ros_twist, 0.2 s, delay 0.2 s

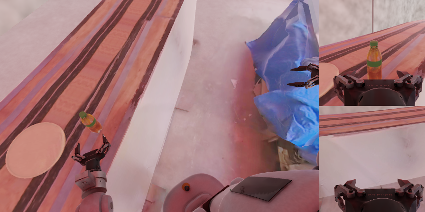R 292 -596 210, 71 37 -60, 46 -89 0, 102. L 532 348 147, 93 -14 -33, -15 -99 0, 102. Camera 198 205 800, 42 -26 -87, -52 -85 0

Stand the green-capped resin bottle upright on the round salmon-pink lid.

right_twist: {linear: {x: 0.000, y: 0.000, z: 0.000}, angular: {x: 0.00, y: 0.00, z: 0.00}}
right_gripper: {position: 0.102}
left_twist: {linear: {x: 0.030, y: -0.004, z: -0.013}, angular: {x: -0.01, y: 0.05, z: 0.04}}
left_gripper: {position: 0.102}
